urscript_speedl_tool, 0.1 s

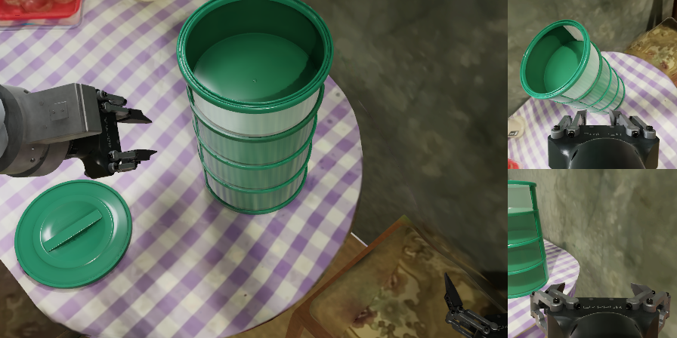R 336 757 237, -9 29 95, 100 3 9, 102. L -130 552 343, 36 81 47, 16 44 -88, 36. Camera 963, 0 88 47, 100 0 0

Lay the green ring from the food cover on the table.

speedl(in_tool([0.000, 0.000, 0.000, 0.00, 0.00, 0.00]), a=5) # right
rq_move(0) # right
speedl(in_tool([0.212, -0.080, 0.090, 0.10, -0.05, 0.73]), a=5) # left
rq_move(168) # left
